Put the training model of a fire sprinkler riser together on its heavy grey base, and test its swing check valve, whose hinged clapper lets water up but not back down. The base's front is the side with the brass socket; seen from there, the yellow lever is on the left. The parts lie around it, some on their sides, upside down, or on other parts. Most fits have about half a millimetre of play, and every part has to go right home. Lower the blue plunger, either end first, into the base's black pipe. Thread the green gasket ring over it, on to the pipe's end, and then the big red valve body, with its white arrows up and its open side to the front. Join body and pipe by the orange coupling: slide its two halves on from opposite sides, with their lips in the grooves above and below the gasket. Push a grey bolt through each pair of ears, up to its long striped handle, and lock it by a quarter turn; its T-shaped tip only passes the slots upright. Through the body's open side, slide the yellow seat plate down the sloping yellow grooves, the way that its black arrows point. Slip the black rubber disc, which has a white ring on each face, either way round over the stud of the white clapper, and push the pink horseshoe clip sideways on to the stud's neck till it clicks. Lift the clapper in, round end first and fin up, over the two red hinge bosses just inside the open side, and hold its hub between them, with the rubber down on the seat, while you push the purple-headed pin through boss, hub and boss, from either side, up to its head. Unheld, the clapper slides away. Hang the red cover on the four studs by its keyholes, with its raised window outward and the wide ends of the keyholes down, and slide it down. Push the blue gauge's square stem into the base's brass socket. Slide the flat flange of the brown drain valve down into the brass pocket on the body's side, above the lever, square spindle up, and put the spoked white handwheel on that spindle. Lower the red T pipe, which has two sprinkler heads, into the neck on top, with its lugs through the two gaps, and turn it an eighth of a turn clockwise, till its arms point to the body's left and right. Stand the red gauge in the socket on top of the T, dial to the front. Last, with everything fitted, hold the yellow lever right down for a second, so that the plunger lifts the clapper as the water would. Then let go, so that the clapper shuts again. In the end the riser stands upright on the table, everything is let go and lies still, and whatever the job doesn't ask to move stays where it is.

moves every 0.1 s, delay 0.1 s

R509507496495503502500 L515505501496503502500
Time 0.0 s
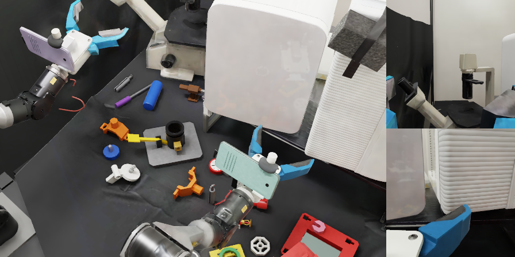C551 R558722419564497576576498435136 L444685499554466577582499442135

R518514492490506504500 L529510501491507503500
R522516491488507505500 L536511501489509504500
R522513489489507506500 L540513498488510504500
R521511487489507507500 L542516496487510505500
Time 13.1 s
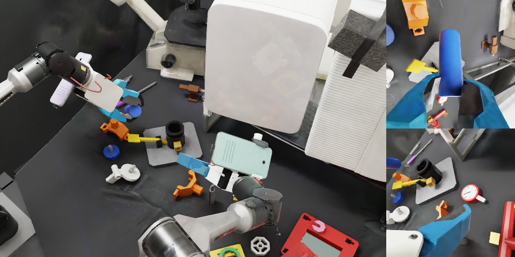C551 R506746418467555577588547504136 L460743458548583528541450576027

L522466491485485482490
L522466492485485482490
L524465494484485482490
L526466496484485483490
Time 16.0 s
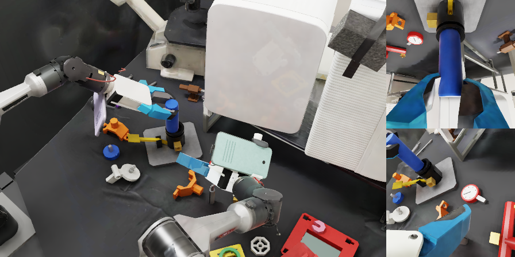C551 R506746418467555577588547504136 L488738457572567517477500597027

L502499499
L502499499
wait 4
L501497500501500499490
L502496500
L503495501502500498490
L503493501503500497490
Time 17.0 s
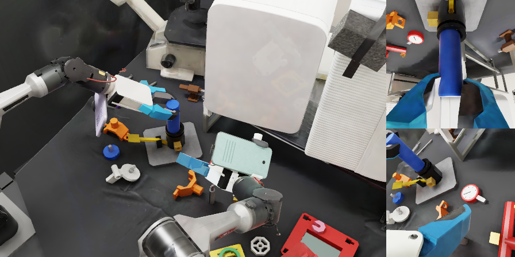C551 R506746418467555577588547504136 L488738457573566517477500597027

L503494501502500498490
L501494501
L500494500
L500494500
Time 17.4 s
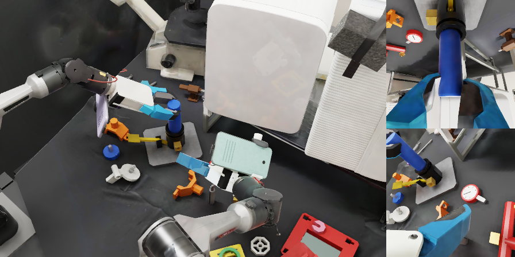C551 R506746418467555577588547504136 L489738457573566518477499597027

L500494500
L500495500
L500496500
L500497500
L501498501
L501497501
L501497500
L501497500
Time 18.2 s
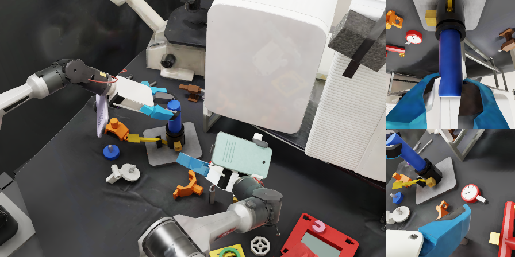C551 R506746418467555577588547504136 L489738457573566518477499597027

L501497499
L501497499
L500497499
L500496499
L500495499
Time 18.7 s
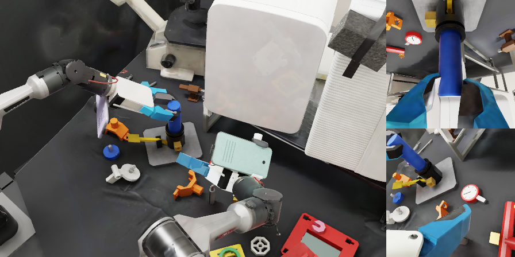C551 R506746418467555577588547504136 L489739457573566518477498597027

L500495499
L500495500
L500495500
L500495500
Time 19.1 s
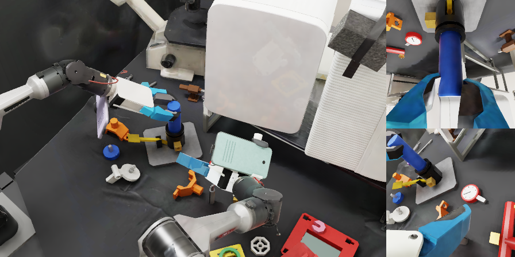C551 R506746418467555577588547504136 L489739457573566518478498597027

L501496501
L501496501
L501497500
L501497500
L500497500
L500501500
L500504500
L500504499
L501505499
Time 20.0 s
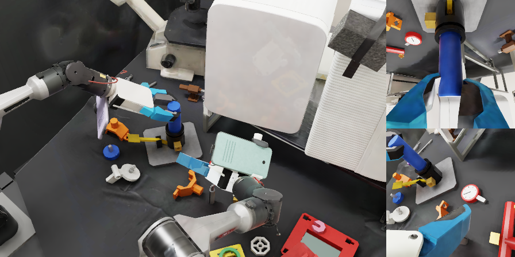C551 R506746418467555577588547504136 L489740457574565518477499597027

L501506499
L501506499
L501507499
L501508499
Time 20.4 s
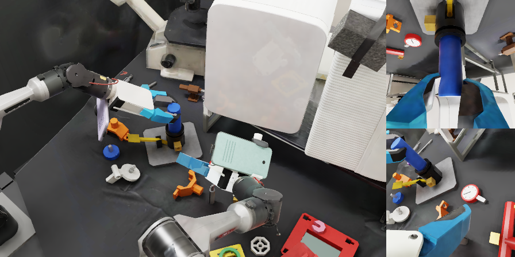C551 R506746418467555577588547504136 L489742457574565518477499597027

L501506499
L501507499
L501508499
L501508499
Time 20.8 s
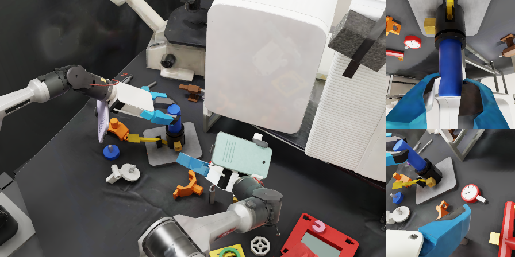C551 R506746418467555577588547504136 L489743457574565518477499597027

L501509499
L501510499
L501509499
L501509499
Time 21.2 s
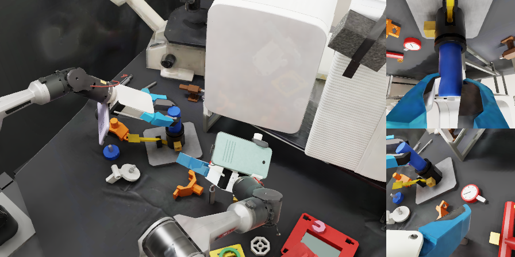C551 R506746418467555577588547504136 L489746457574565518477499597027

L501511499
L501510499
L501511499
L501512499
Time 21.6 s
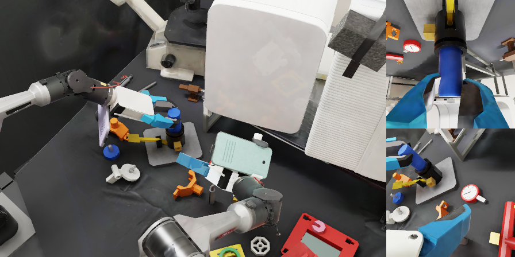C551 R506746418467555577588547504136 L489747457574564519477499597027

L501511499
L501512499
L501514499
L501513499
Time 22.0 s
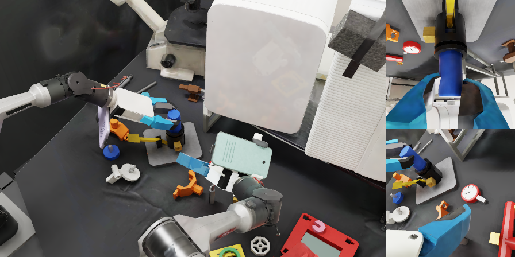C551 R506746418467555577588547504136 L489749457575564519477499597027

L500514498
L500514498
L500513498
L500511497
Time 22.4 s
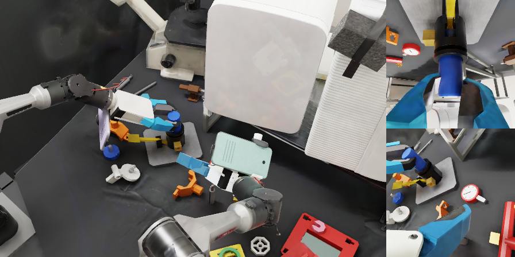C551 R506746418467555577588547504136 L489750457575563519477499597027

L500510497
L500509497
L500509498
L500509497
L500508497
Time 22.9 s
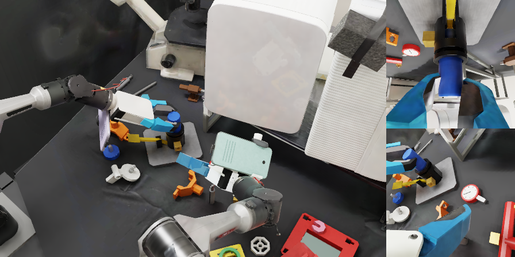C551 R506746418467555577588547504136 L489751457575564519476499597027

L500506498
L500504498
L500504498
L500503498
L500503498
L500503498
L500503498
L500503498
L500502498
L500502498
L500502498
L500502498
L500502498
L500502499
L500502499
L500502499
hold
L500501499500500500514
L500501500500500500513
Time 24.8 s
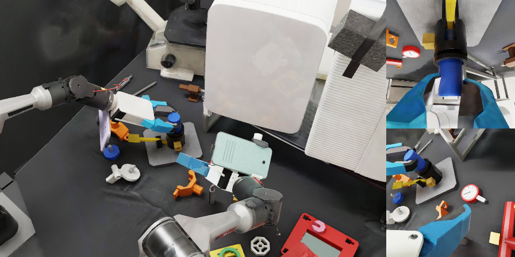C551 R506746418467555577588547504136 L489752457575564519477498597028

L500501499500500500510
L497499504
L497499505
L497500504
R505504486499501498500 L493492503
R509508472499501495500 L489485501
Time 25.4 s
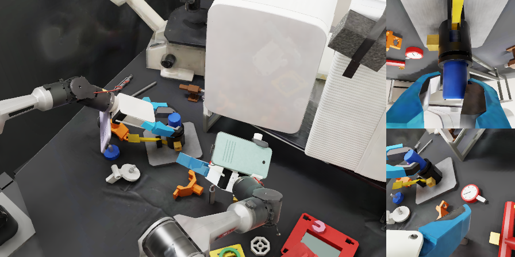C551 R507746417468555577588547504136 L489753456574565517478499598038

R511511461498501494500 L485478499
R506509466499499494500 L487477499
R505509465498499492484 L482474504502496499500
R507509462498500491484 L477472511502493498500
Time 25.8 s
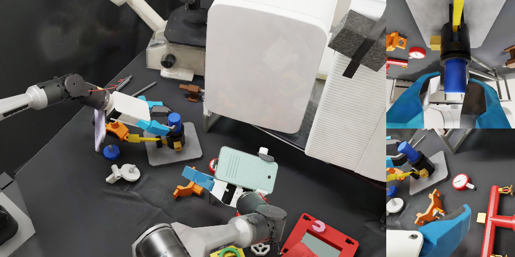C551 R510748408472557577590543501132 L486750454574565517478500598039

R509510457497500489492 L473469515502491498500
R505508465497500491500 L477475515502492498500
R505508465497501490481 L474482523503489498500
R506509462496502488481 L471488530503487498500
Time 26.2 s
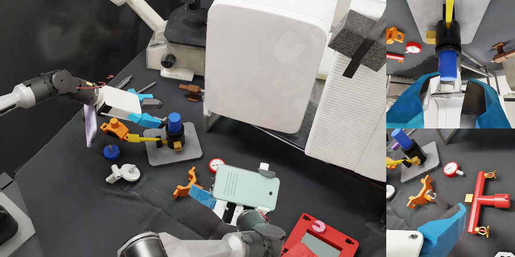C551 R514750395481562576595532498110 L479743457573565522471499596039

R509510457495503485491 L467489539504484498500
R505509468496502489500 L474487534504487498500
R505509469496502489482 L475487536505487497500
R506510467495502488482 L473488539505487497500
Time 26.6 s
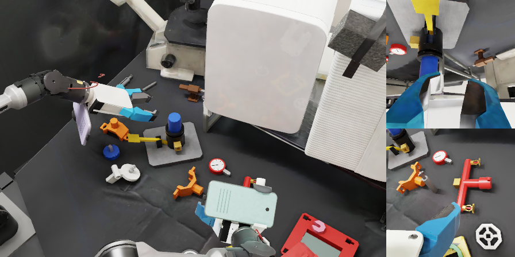C551 R517752384493566575598520492092 L471744465569565531460498592039

R508511462494503485492 L469489544505485497500
R504510471495502489500 L475488536505488497500
R504511471495501489485 L475488536505488497500
R506513469494502488485 L472489539505488497500
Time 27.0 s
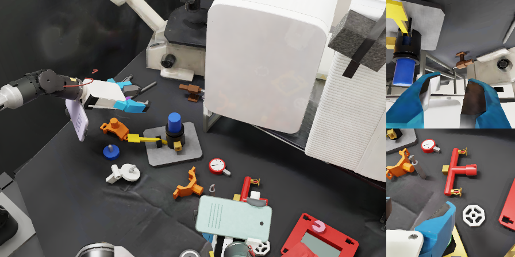C551 R520754375505570572599506487077 L464745475566564540450497587039

R508514464493502485492 L469489543505487497500
R505512473494501489500 L475488536505489497500
R504517480497497493500 L476490536505490497500
R503522485499494496500 L474493538504490498500
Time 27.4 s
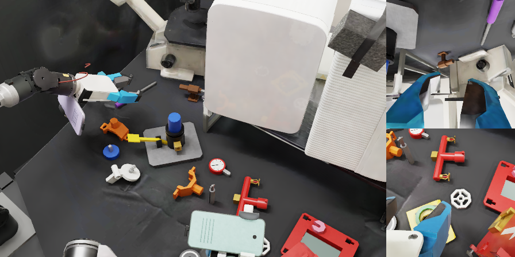C551 R523757366515572568599493485069 L457745485563561548441496581039

R503525487500492496500 L472495540504490498500
R501520492501493497500 L476495535503491498500
R500512497501496498500 L479491532504492498500
R499506499 L481489530504493498500
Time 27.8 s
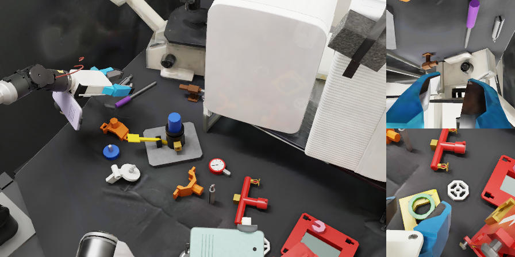C551 R524763362513571569599489492069 L451747493559561552436496577039

R498504500 L482488528504494498500
R498504500 L484488526504495499500
R498504500 L485488523504495499500
R498503500 L487488520504496499500
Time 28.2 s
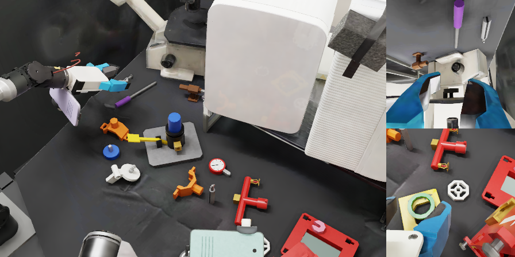C551 R524763362513571569599489493069 L447747498557561555433496574039

R499503499 L488489518503496499500
R500502499 L489489518503497499500
L489489517503497498500
L489490516503497499500
